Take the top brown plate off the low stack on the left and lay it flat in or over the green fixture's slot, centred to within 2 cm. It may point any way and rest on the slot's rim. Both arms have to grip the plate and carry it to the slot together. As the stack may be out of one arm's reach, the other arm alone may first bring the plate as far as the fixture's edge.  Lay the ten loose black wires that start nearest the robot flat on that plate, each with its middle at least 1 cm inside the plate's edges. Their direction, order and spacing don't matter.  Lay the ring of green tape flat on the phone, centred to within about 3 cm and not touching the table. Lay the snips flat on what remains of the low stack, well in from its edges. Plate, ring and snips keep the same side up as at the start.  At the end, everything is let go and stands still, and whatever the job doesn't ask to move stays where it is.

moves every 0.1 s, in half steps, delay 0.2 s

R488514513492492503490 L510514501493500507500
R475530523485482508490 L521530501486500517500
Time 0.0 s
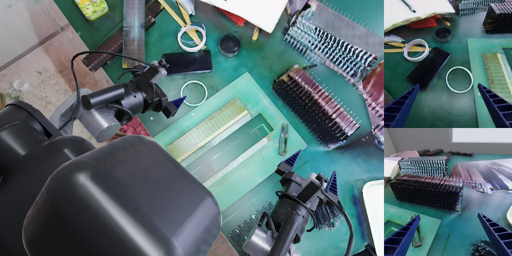C577 R584739285553528580583499445103e510699176 L486741340564558550562500422104e396697260

R468534533482478508483 L530534503485500519500
R468538533479478508488 L533534503484500520500e531522581
R467536535478476509482 L533536500482500522500e528518595
R468536533479476508488 L533536503485504522500
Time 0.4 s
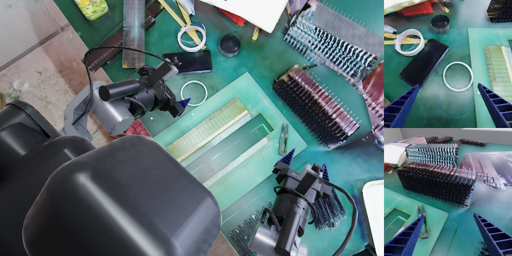C577 R579746290542540582589497455086e518698176 L490747340556570544563499422104e404701266

R470534532482478508482 L530534501486502520500
R474530525483482506488 L526528502488500516500
R481522520486486503493 L523522499489500512500e520496569
R489512512493492502500 L510514501493500507500e498490564
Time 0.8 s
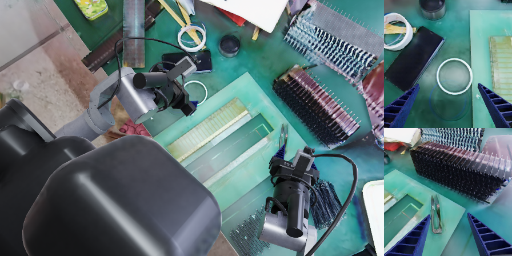C577 R572753296526554580596498470064e532696180 L495755340544582535562500422104e412704281

R493512510494494503488 L507510504497504509500
R490514510493492504488 L510512498495502509500
R490512510493492502494 L511510500496500507500
R493510507494494500500 L508510500496500504500e507492534
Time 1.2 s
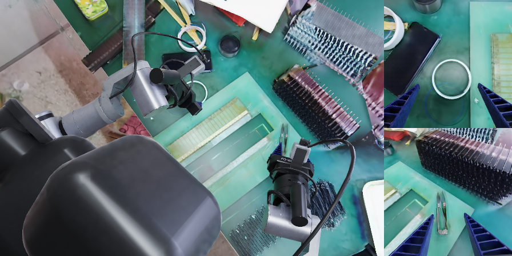C577 R570756299519559578597499477052e537695184 L498758341539587531562500422104e415703291

R493510507496496502500 L508510500496500504500e503490538
R493508507496496502500 L506508503497502506500
R492510506494494503500 L507508498496502504500
R493508507494494503500 L504508501497500506500
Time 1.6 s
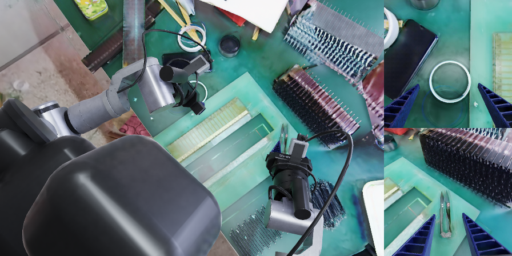C577 R568758300516562577598499481049e540694186 L499760340535589528562500422104e417702296

R499506504 L503504503
Le499496513
Le496496510
hold
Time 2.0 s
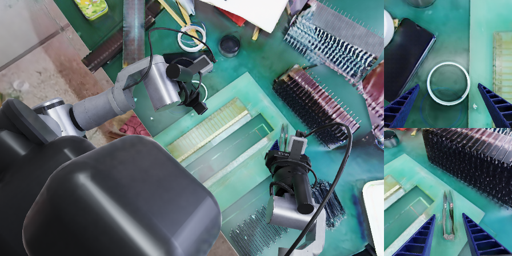C577 R567759301512564576599500483049e542693188 L500761340533591526562500422104e420702298

hold
hold
R497514503500502500500 L500510500
R497528506500504500500 L499520499
R497522503 L496516496
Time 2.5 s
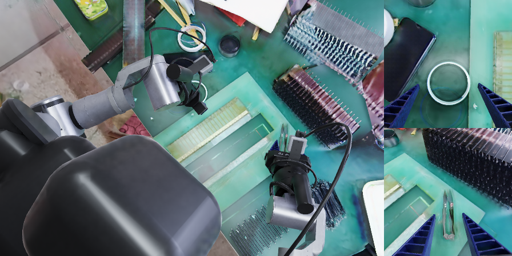C577 R567760302513564576599500483049e542694189 L500761341533591526562500422104e419701299

R499514499 L496512496
R500510500 L499510499
R500508500500500500462 L497508497500500500468e493496510
R500502500500500500462 L497504497500500500468e492496512
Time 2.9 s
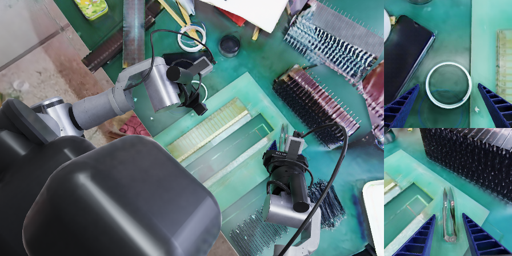C577 R567764302514564575598500482049e540695190 L500764341533591527562500422104e419702299

R499500501501500499476 L499502501500500500481
R499500501501500499489 L501500501500500500492
R497500500500500500489 L500500500500500500492
R499500499500500500489 L500500500500500500493
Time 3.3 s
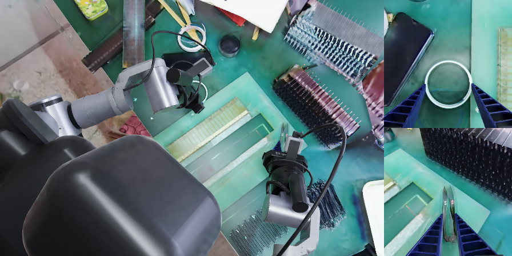C577 R567764302514564576598500482022e540695190 L500765340533591526562500422080e418701300

R500478500 L499478499
R500456500 L499456499
R503464503 L504466504
R501488501 L504488504
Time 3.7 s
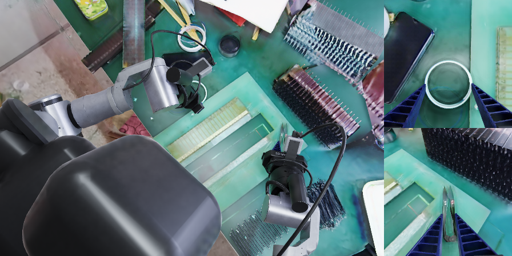C577 R566762302514564575598500482022e540695190 L500762340533591526562500422080e418701300

hold
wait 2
R479500508500496500490 L494498527
R455500518500492500490 L487498551
R434498526499488501490 L485498568
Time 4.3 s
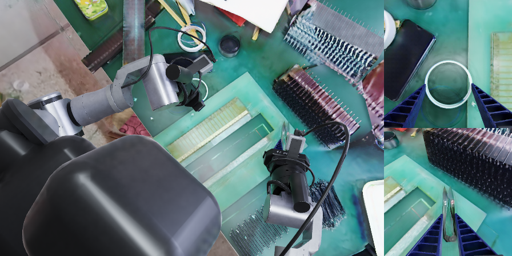C577 R566759302514564576598500482022e540695189 L500759341533591526562500421080e418700302

R432498529500486500490 L485500568
R433496530501486499490 L485500571
R433498530500486500490 L485500571
R433496530501486501490 L488508560
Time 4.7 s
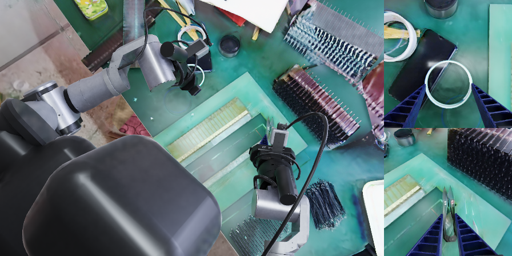C577 R554759307508565576600500490022e538697192 L497759354533591526562500421080e418698307

R433496530501488501490 L489518550
R433498527500488500490 L494516524
R433496530501486499490 L497508509
R433496530501486499490 L501502501500500500517
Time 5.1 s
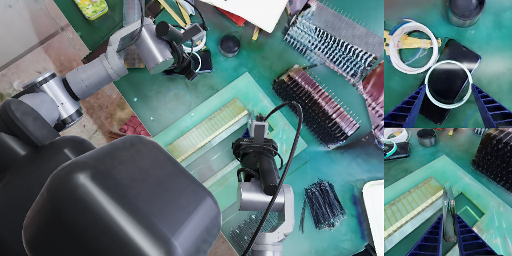C577 R541759312501565576600500499022e534699196 L495761365533591526562500422080e419695312

R433498527500486500490 L500502500500500500517
R433500527500486500490 L501500499500500500512
R436500527500488500490
R433500527500488500490 L489482509497492500500
